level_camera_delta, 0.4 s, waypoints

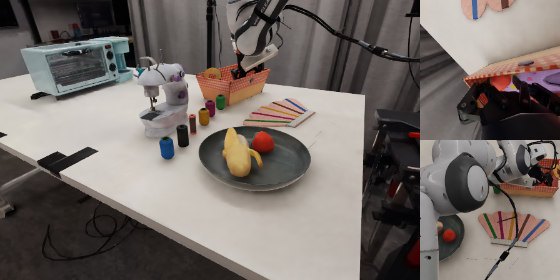R 161 272 978, 22 89 40, -88 36 -31, 66. Camera 320, -1 49 87, 100 3 0

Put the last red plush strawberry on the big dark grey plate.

R498499503500499500499
